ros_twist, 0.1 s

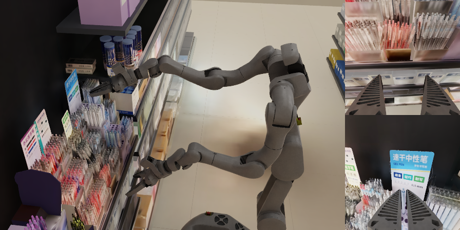R 771 -21 388, 87 35 -34, 37 -93 2, 14. L 524 224 24, 76 -1 -65, -2 -100 -1, 119. Base. Camera 89 1535 1385, 14 -81 -56, -99 -17 0

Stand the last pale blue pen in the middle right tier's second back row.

right_twist: {linear: {x: 0.053, y: 0.028, z: -0.018}, angular: {x: -0.03, y: 0.07, z: -0.01}}
right_gripper: {position: 0.014}
left_twist: {linear: {x: 0.000, y: 0.000, z: 0.000}, angular: {x: 0.00, y: 0.00, z: 0.00}}
left_gripper: {position: 0.119}
cmd_vel: {linear: {x: 0.000, y: 0.000}, angular: {z: 0.00}}
